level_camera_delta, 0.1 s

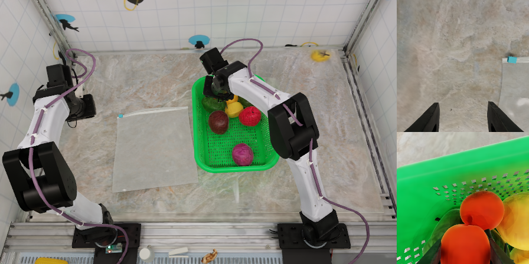R 27 862 654, -11 88 46, 98 18 -12, 32. L -400 804 546, -10 89 44, 97 0 23, 34. Camera 947, -4 87 50, 100 4 0

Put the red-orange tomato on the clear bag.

R500499500500501500477 L500500500500500500499
